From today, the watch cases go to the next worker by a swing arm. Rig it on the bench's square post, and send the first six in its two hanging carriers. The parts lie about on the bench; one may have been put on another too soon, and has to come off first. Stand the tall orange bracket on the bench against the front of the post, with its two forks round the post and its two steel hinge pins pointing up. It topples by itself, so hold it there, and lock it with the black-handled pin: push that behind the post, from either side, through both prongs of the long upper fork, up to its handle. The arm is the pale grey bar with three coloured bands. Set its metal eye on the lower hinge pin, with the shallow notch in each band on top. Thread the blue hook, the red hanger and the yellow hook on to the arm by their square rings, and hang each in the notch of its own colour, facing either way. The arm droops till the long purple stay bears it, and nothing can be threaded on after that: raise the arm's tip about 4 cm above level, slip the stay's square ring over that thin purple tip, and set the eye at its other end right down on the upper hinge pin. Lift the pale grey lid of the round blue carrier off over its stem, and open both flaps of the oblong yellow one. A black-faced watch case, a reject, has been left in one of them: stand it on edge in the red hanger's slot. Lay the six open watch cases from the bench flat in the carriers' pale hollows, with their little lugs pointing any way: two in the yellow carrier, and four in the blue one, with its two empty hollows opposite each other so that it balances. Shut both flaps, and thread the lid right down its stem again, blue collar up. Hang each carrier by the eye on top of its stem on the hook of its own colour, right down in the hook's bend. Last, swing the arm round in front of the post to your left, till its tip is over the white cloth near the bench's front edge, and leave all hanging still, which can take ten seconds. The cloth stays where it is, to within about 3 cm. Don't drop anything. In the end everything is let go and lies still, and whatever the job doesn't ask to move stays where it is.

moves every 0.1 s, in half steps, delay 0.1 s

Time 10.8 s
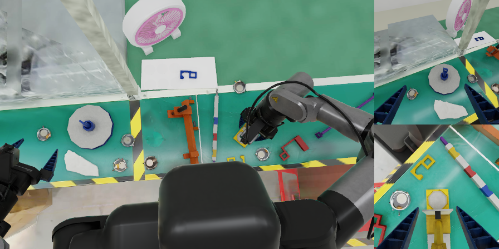C581 R554776289476594474424499565052e609677266 L395729274524556579596500471101e420706173

R500500498500500500460
R500500498500500500460
R500500500500500500460
R500502500500500500460
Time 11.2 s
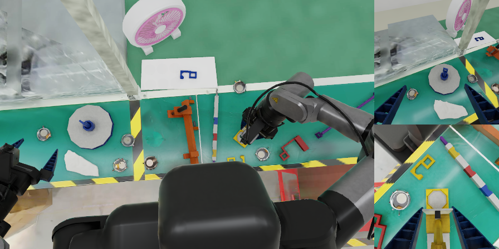C581 R554776288476594474424499565049e609677266 L395729274524556579596500471101e420706173

R504500502489500509490
R505498507478500517490
R508498513475504519490
R506498513477504521490
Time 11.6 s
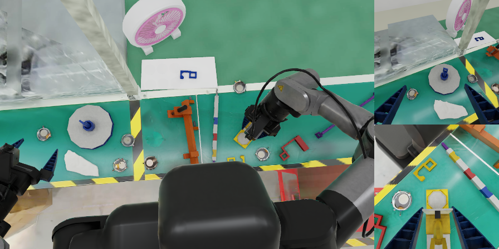C581 R555775289469588464424500565049e607679267 L395729274524556579596500471101e420706173

R503500508486502512490
R499502506e491500511
R496500501500500500517e497494508
R500500500500500498517
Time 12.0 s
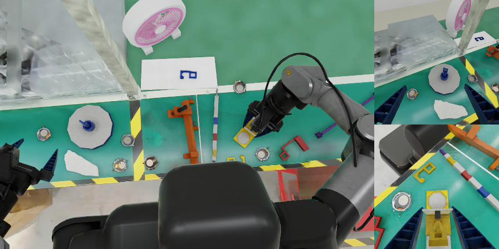C581 R555775290462582457424500565050e603682269 L395729274524556579596500471101e420706173

R502500500500500500514
hold
hold
hold
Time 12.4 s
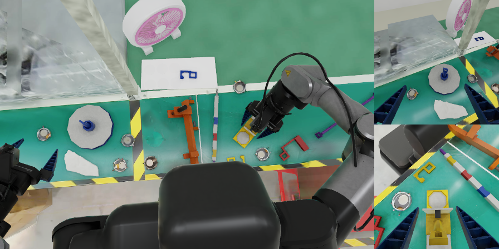C581 R555775290463582457424500565065e603681269 L395729274524556579596500471101e420706173

hold
R500470500
R500440500
R499456504
R499486504
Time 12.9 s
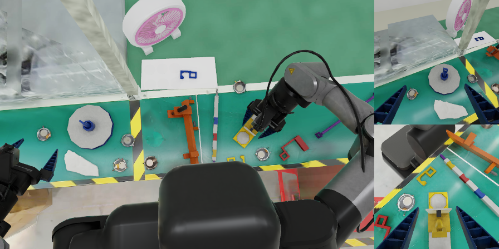C581 R555769290463582457425500566065e605678269 L395729274524556579596500471101e420706173

hold
hold
R506466529502500498500e497482510
R516398579506502497500e491448527
R516378595510502497500e488438529
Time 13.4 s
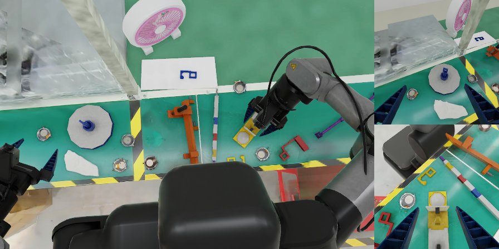C581 R556763293463582457424501565065e605675270 L395729274524556579596500471101e420706173

R507428559508502499500e492464517
R500482516
hold
hold
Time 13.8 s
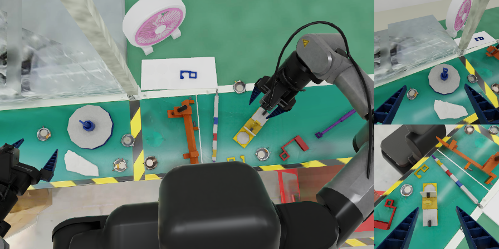C581 R558750303463584461425498566065e604670273 L395729274524556579596500471101e420706173

hold
R514538514506500497500e494516501
R551620541518502486500e479552503
R587682543523500475500e468582500
R579654516515498478500e472572494
R535570496505500491500e489534495
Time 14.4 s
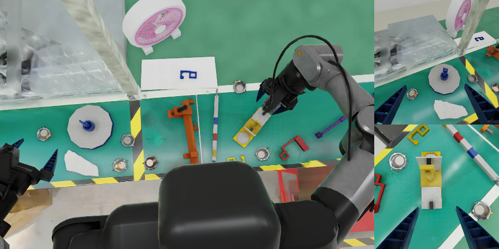C581 R572778311476593473424500565065e600678273 L395729274524556579596500471101e420706173

R504516499
hold
hold
hold
